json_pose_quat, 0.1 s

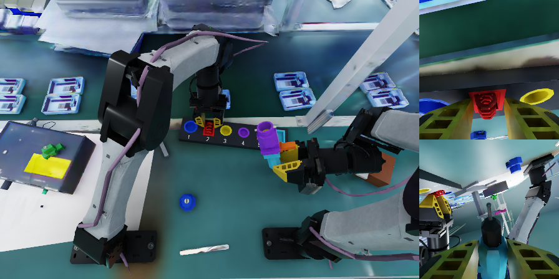R 169 -158 126, 7 94 -32, -94 17 30, 26. L 327 -5 33, -36 -3 -93, -14 -99 9, 30. Camera 22 2 590, 41 -1 -91, -2 -100 0
{"right": {"position": [0.169, -0.158, 0.126], "rotation": [0.358, -0.452, 0.676, 0.459], "gripper": 0.026}, "left": {"position": [0.327, -0.005, 0.033], "rotation": [0.032, 0.980, -0.078, -0.180], "gripper": 0.030}}

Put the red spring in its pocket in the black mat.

{"right": {"position": [0.169, -0.158, 0.127], "gripper": 0.005}, "left": {"position": [0.325, -0.005, 0.055], "rotation": [0.036, 0.981, -0.085, -0.170], "gripper": 0.034}}
